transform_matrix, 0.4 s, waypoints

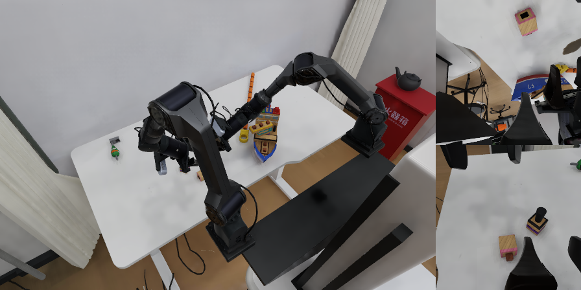R 320 161 114, 14 82 -55, 99 -17 0, 43. L 266 240 177, -7 -63 -78, 92 -35 20, 52. Camera -257 508 932, 53 -37 -77, -57 -82 0
right matrix: 0.091 0.986 0.139 0.320 0.545 -0.167 0.822 0.161 0.833 0.001 -0.553 0.114; gripper: 0.043
left matrix: 0.396 0.916 -0.067 0.266 0.698 -0.347 -0.627 0.240 -0.597 0.201 -0.776 0.177; gripper: 0.052

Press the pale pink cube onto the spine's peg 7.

right matrix: 0.012 1.000 0.023 0.285 0.502 -0.026 0.864 0.179 0.865 0.001 -0.503 0.062; gripper: 0.042
left matrix: 0.396 0.916 -0.066 0.266 0.699 -0.347 -0.626 0.240 -0.596 0.202 -0.777 0.177
